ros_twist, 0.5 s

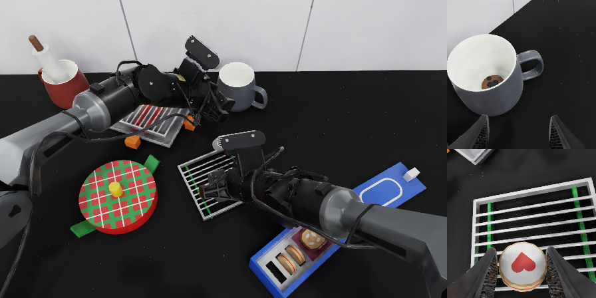R 338 -32 52, 54 43 -72, 39 -89 -24, 36. L 492 -28 110, 50 -58 -64, -77 -64 -3, 47. Camera 16 -37 628, 56 0 -83, 1 -100 0

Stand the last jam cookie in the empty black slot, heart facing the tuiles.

right_twist: {linear: {x: -0.174, y: -0.122, z: 0.052}, angular: {x: -0.05, y: 0.91, z: -0.98}}
right_gripper: {position: 0.034}
left_twist: {linear: {x: -0.128, y: 0.074, z: -0.086}, angular: {x: 0.38, y: 0.32, z: -0.32}}
left_gripper: {position: 0.047}
